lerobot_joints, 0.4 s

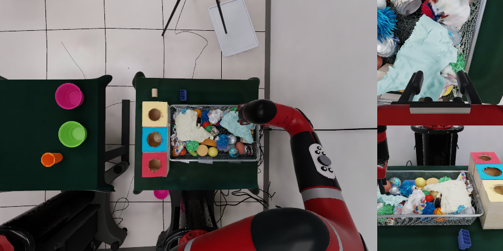R joints -43 -33 22 78 -25 51 -10, 681 -227 163, 0 1 -100, 99 10 0, 45. Camera 628 50 1036, 1 -2 -100, -2 -100 2
{"j1.pos": -43.4, "j2.pos": -32.6, "j3.pos": 22.2, "j4.pos": 77.6, "j5.pos": -24.5, "j6.pos": 51.1, "j7.pos": -10.4, "grip.pos": 98}

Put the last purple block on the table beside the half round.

{"j1.pos": -46.0, "j2.pos": -40.4, "j3.pos": 19.7, "j4.pos": 94.8, "j5.pos": -23.4, "j6.pos": 41.1, "j7.pos": -5.0, "grip.pos": 90}
